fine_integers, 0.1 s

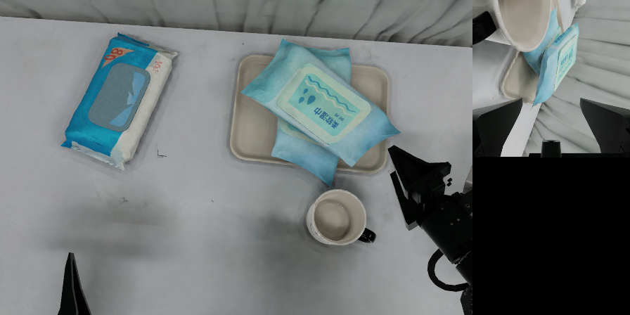R 417 -171 98, 77 51 -39, 23 35 91, 78. L 247 260 224, 100 -1 -3, 1 100 0, 84. Camera 268 41 712, 22 2 -97, 10 -100 0
41737,-17097,9835,8790,20288,12344,7758,24656,25950,22430,78,16026,-67,8380

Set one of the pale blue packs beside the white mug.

42288,-15541,8613,8889,20140,12159,7674,24657,25952,22425,78,16028,-66,8380
